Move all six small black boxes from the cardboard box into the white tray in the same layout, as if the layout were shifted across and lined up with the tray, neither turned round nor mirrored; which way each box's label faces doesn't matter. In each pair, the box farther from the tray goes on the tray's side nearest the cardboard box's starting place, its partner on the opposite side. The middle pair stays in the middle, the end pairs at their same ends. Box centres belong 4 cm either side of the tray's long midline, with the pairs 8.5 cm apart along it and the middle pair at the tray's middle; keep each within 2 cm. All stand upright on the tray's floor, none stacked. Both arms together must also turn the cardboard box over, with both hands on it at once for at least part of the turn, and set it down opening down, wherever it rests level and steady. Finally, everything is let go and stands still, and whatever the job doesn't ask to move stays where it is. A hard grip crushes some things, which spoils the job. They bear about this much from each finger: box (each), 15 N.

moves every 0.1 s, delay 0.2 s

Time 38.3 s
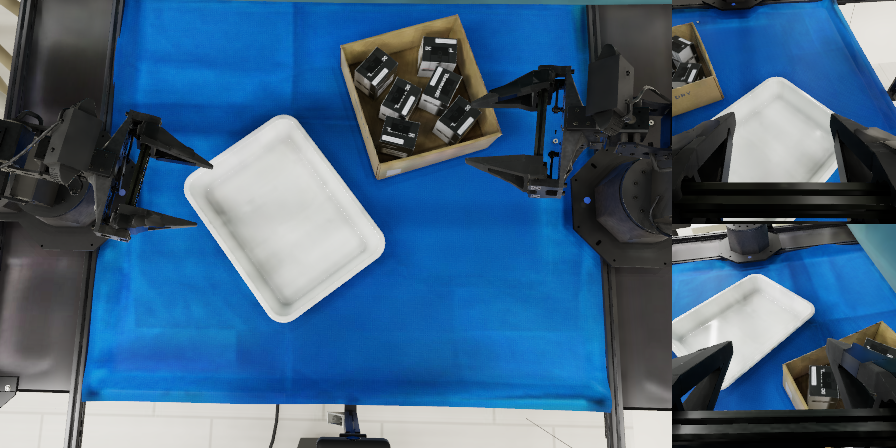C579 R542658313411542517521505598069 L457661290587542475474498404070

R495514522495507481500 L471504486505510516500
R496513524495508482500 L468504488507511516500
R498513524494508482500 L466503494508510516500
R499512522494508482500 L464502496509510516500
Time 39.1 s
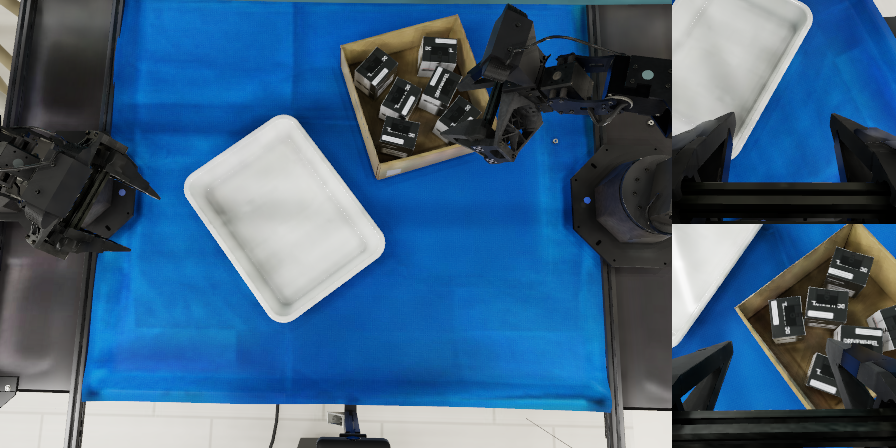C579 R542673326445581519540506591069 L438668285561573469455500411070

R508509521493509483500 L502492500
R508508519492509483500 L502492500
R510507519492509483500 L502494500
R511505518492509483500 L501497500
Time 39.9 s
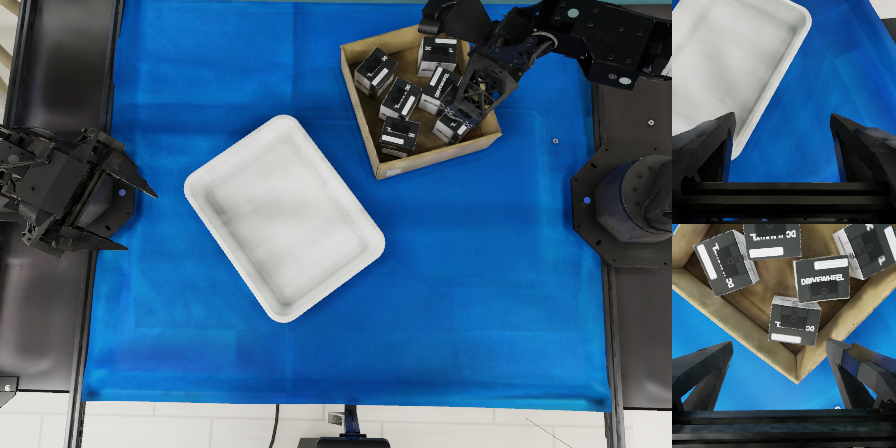C579 R550683336490599506559501580069 L439666285562572469455500411070

R507503510495505490500
R503502507498503496500
R502502505
R501503504
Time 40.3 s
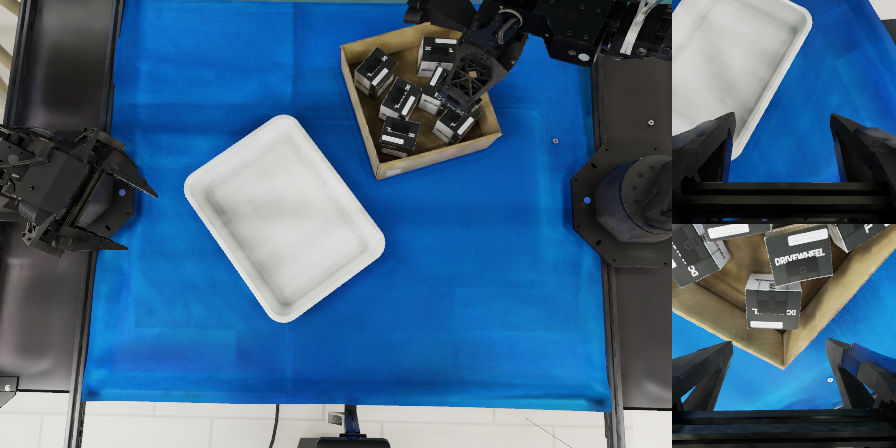C579 R553686338503600500563499577069 L439666285562572469456500410070

R502504504
R503504504
R503505504
R503504503
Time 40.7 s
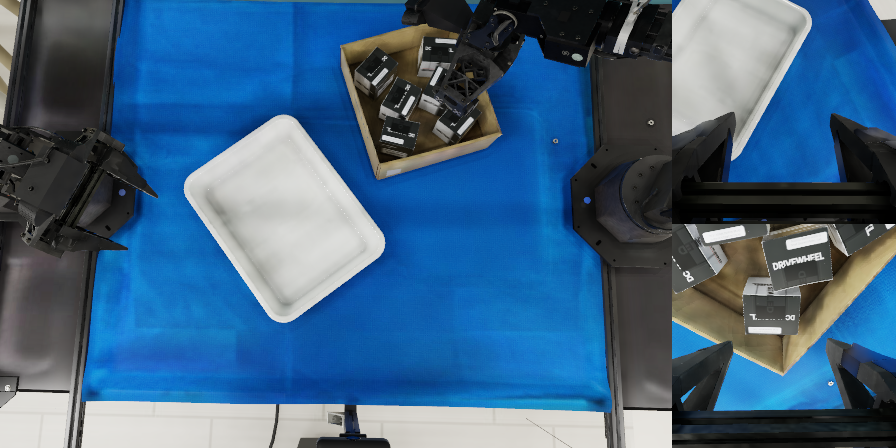C579 R552689339502600500564499577069 L439665285562572469455500411070

R503502503
R503499503
R503497503
R503496503
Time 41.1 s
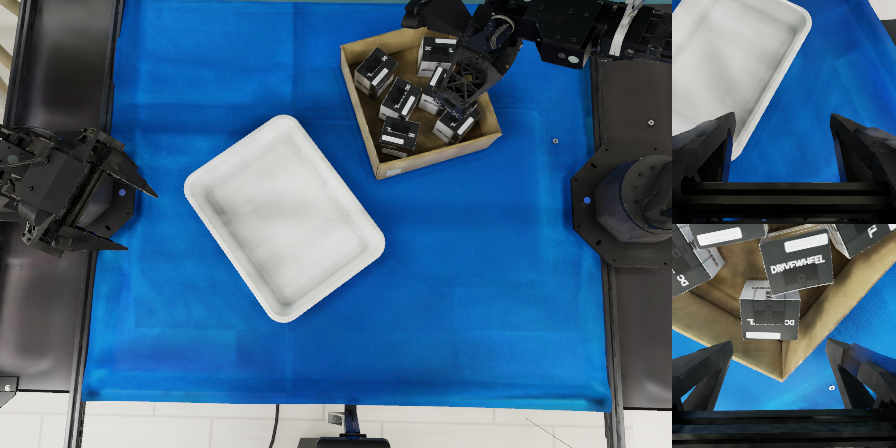C579 R552691339502600500564499577069 L439665285562572469455500411070

R503497503
R501496502
R501496501
R500496500
R500497500
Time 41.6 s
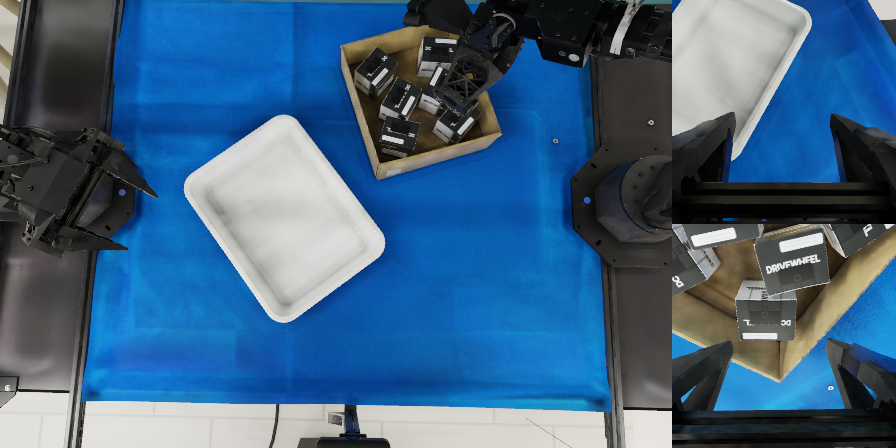C579 R553690340502600500565499576069 L439665285562572469455500411070

hold
hold
hold
hold
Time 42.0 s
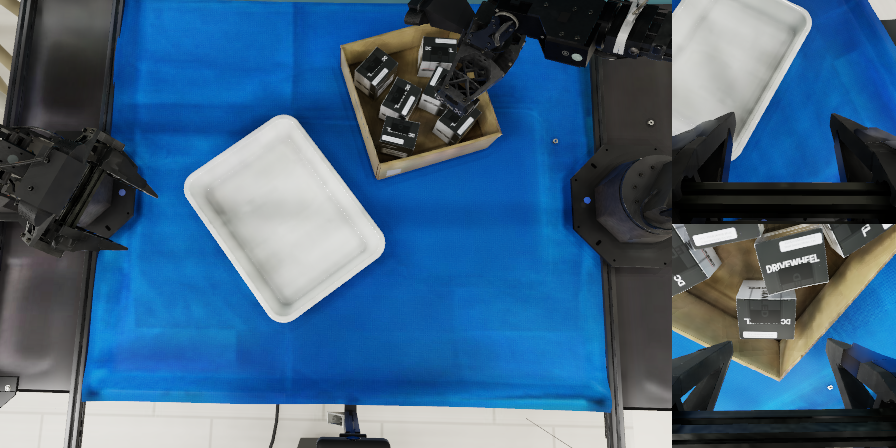C579 R553690340502600500565499576069 L439665285562572469455500411070

R498508497
R496516494
R494520493
R493523491
R495523493
R496523495
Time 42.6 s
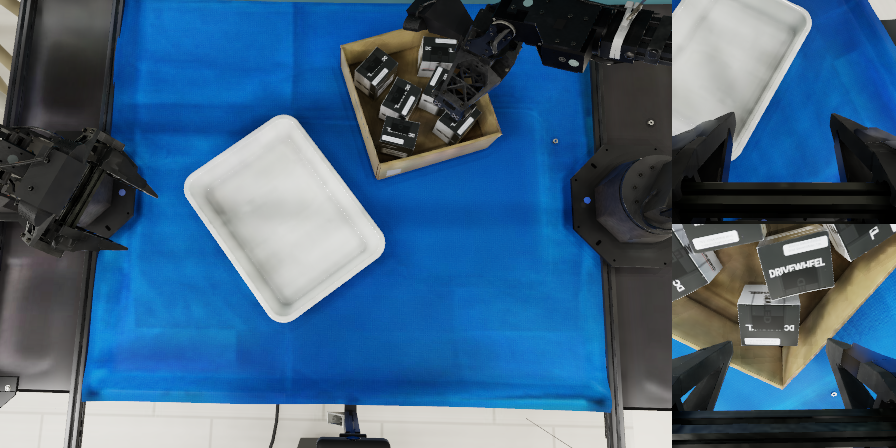C579 R552694338501600501565499576069 L439665285562572469455500411070

R498523497
R499523497
R499516497
R499515496
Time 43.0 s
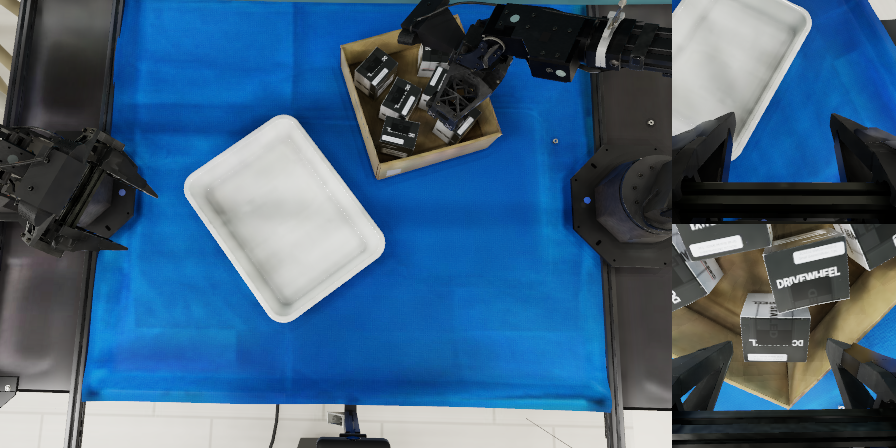C579 R551701338501600501564499577069 L439665285562572469455500411070

R499514496
R499515497
R499511497
R500511497
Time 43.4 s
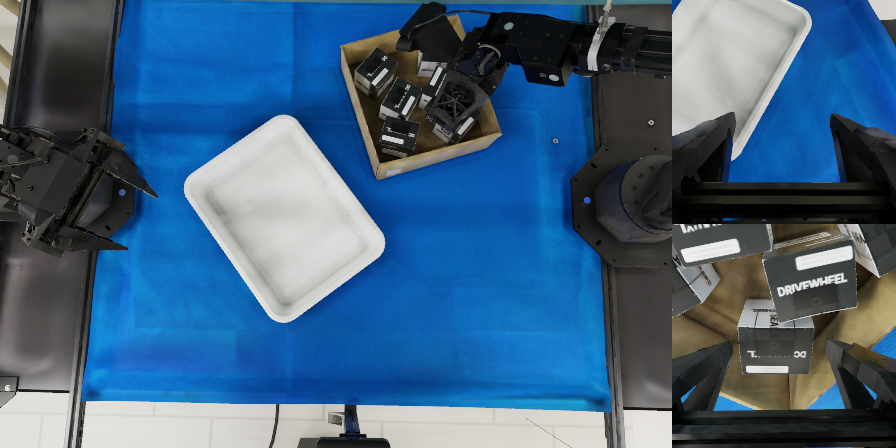C579 R551704338501600501564499577069 L439665285562572469455500411070

R500512497
R499513497
R500513497
R499510497
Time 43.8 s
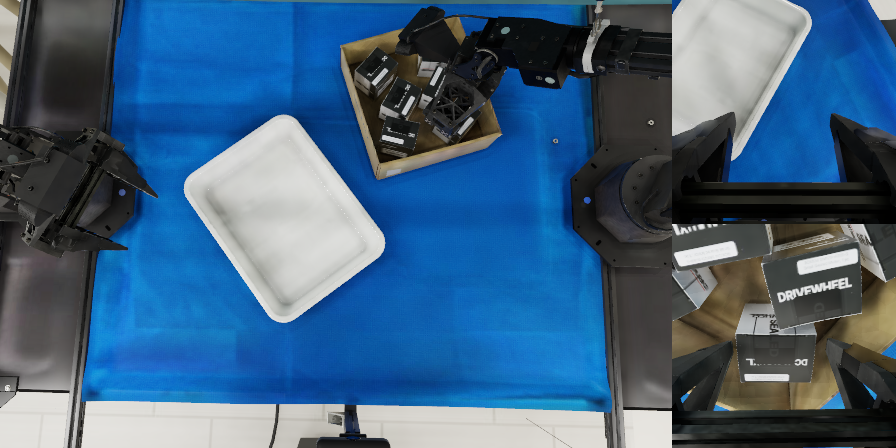C579 R551707338501600501564499577069 L439665285562572469455500411070

R500507497
R499506497
R500505497500499500495
R500505497500499499495
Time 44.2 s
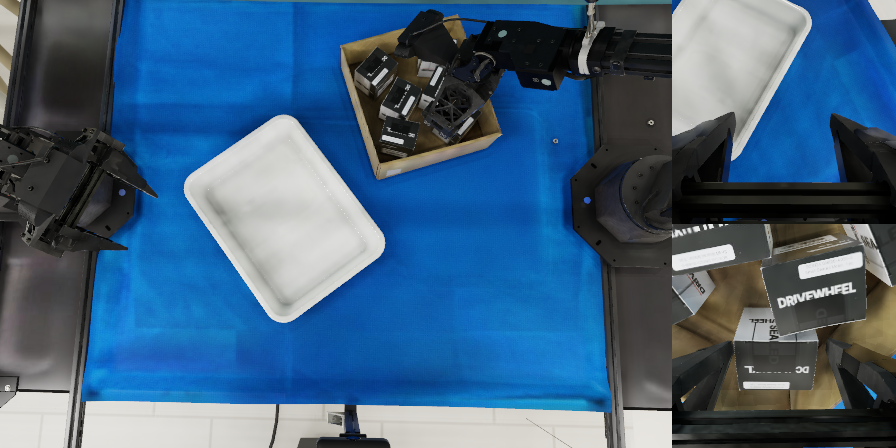C579 R551708338501600501564499577069 L439665285562572469455500411070

R500504497499499499492
R500503497499500499492
R500502499500500500492
R499501499500500500492
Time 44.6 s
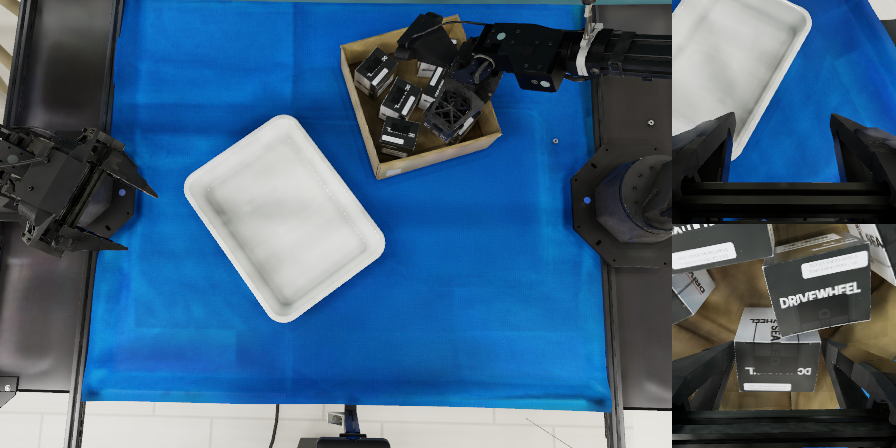C579 R551709337501600500564499577059 L439665285562572469455500411070

R499501500500500500492
R499500500500500500495
R499500500500500500495
R499500500500500500506
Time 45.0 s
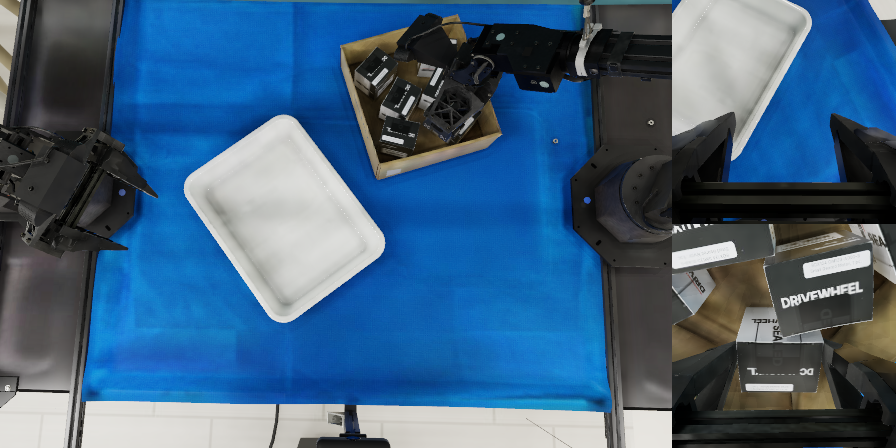C579 R551709337501600500564499577058 L439665285562572469455500411070

R499500500
R499500500
R499500500
R496495501
R493490503
R493476503
R496465503
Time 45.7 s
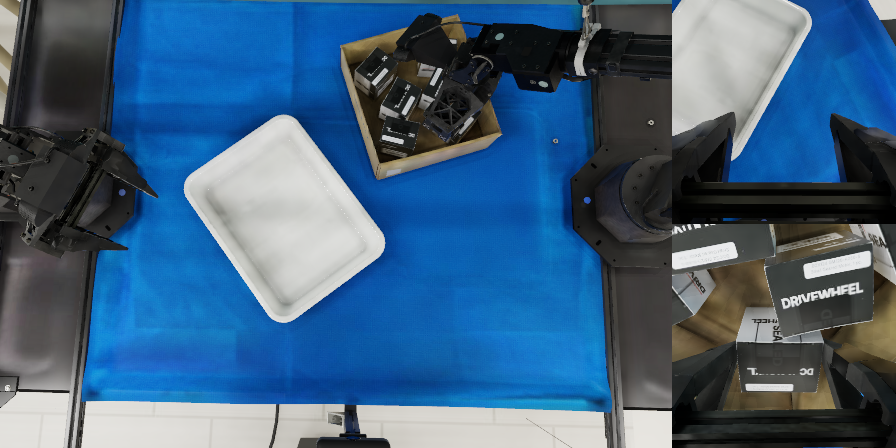C579 R551708337502600500564499577058 L439665285562572469455500411070

R498454503
R497448503
R494447498501501503500
R492449493501502503500
